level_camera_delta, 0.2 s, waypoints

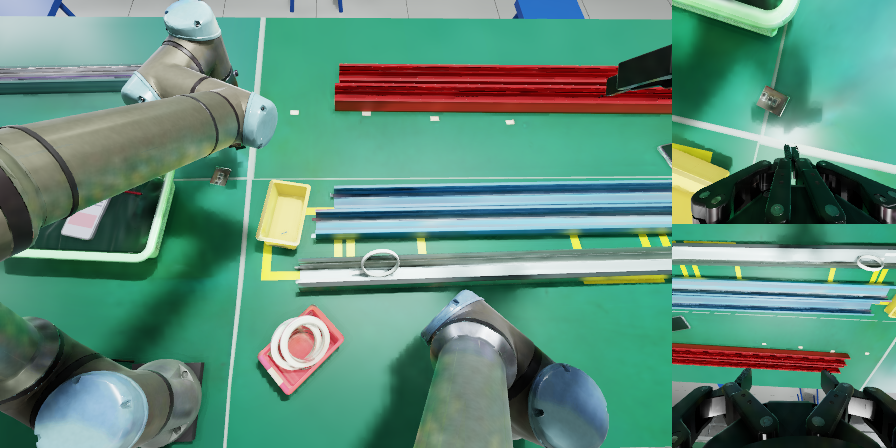R 385 307 310, 1 87 50, -100 4 -4, 88. L -220 668 478, -1 100 -1, -25 0 97, 4. Camera 747, 2 93 38, 100 -2 0

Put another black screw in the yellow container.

L615494376500555499497
